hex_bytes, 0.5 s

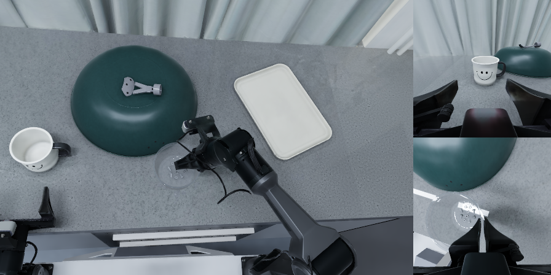R 103 764 276, -19 96 21, 93 10 36, 5. L -304 778 176, -8 11 99, 100 2 7, 100. Camera 847, 15 90 40, 99 -16 0

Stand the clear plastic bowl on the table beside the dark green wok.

8F2AD582D8707F27C0FFF800800800800800800000
